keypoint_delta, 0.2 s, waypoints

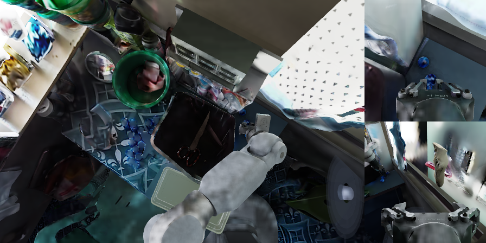R 690 697 -265, -33 57 75, 92 3 38, 102. L 201 960 48, 2 95 31, 100 0 -9, 20. Camera 986, -7 100 6, 100 7 0

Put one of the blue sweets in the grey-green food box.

L503462479489500501512500499
